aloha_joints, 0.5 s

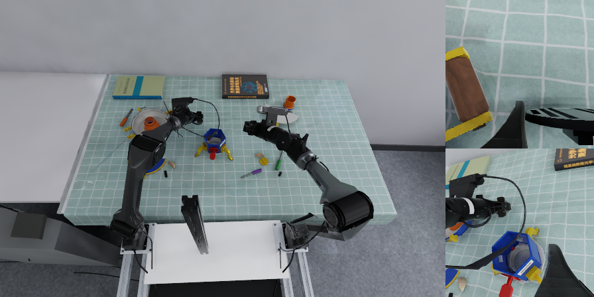R joints 20 76 -51 30 16 -7, 356 -134 245, 72 41 -56, 22 -90 -37, 34. L joints -25 131 -100 29 34 -48, 548 139 43, 57 4 -82, 8 -100 0, 79. Camera -194 -8 968, 52 -2 -85, -1 -100 2
[-0.429, 2.293, -1.750, 0.509, 0.585, -0.833, 0.79, 0.345, 1.326, -0.897, 0.522, 0.280, -0.117, 0.34]

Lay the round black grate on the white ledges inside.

[-0.432, 2.292, -1.748, 0.518, 0.589, -0.850, 0.37, 0.345, 1.326, -0.897, 0.522, 0.280, -0.117, 0.35]
